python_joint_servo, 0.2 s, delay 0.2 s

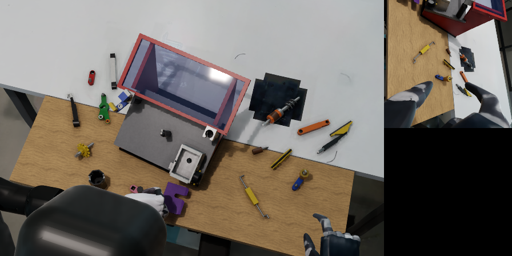R joints 9 -33 -31 -47 -22 9 36, 321 -296 217, 63 49 -60, 71 -5 70, 42, tips 3 85 170, 1 145 182, -12 97 120, -32 101 120, -51 103 119. L joints -37 45 -71 -38 94 -7 -26, 319 55 41, 70 -1 -72, 0 -100 1, 18, tips -13 111 155, -13 155 160, 5 116 106, 20 117 104, 41 119 105. Camera -16 -147 1315, 39 13 -91, 31 -95 0
right.servo_j([0.154, -0.575, -0.539, -0.816, -0.384, 0.156, 0.622])
right.gripper.move(0.042)
right.move_thumb(0.003, 0.085, 0.170)
right.move_index(0.001, 0.145, 0.182)
right.move_middle(-0.012, 0.097, 0.120)
right.move_ring(-0.032, 0.101, 0.120)
right.move_little(-0.051, 0.103, 0.119)
left.servo_j([-0.650, 0.779, -1.232, -0.658, 1.632, -0.123, -0.461])
left.gripper.move(0.018)
left.move_thumb(-0.013, 0.111, 0.155)
left.move_index(-0.013, 0.155, 0.160)
left.move_middle(0.005, 0.116, 0.106)
left.move_ring(0.020, 0.117, 0.104)
left.move_little(0.041, 0.119, 0.105)

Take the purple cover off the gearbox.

right.gripper.move(0.039)
right.move_thumb(0.003, 0.084, 0.170)
left.servo_j([-0.665, 0.759, -1.278, -0.609, 1.648, -0.089, -0.443])
left.gripper.move(0.000)
left.move_thumb(-0.013, 0.110, 0.155)
